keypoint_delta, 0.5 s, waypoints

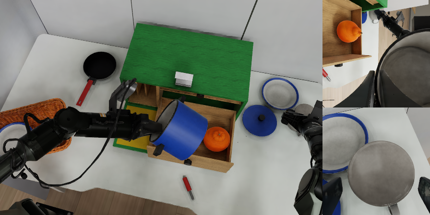R 496 921 386, 28 75 60, 90 2 -44, 99. L -13 685 263, 88 46 12, 47 -88 -8, 5. Camera 990, 0 91 42, 100 0 0

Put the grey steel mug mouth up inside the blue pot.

R508514514500497507508495501 L509525542464559511460541521
